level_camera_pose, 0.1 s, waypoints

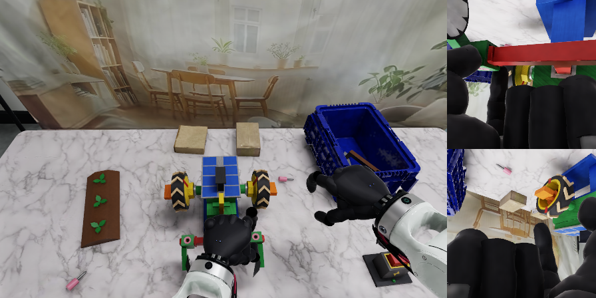R 198 494 310, -54 83 9, 5 14 -99, 41, tips -24 -130 200, -11 -178 196, -30 -137 94, -13 -136 82, 2 -128 80. L 65 587 277, 65 73 21, -15 -15 98, 22, tips -31 151 185, -20 171 180, -29 139 86, -18 136 76, 1 130 70. Camera 715, 0 73 68, 100 0 0
R550623327446583509505514401041t500500500i500500500m500500500r500500500l500500500 L516647319565573521485485598022t500500500i500500500m500500500r500500500l500500500

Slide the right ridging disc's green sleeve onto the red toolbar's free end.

R550624327446583509505514401044t501500500i500501500 L516646319565573521485486598042t492492504i493510505
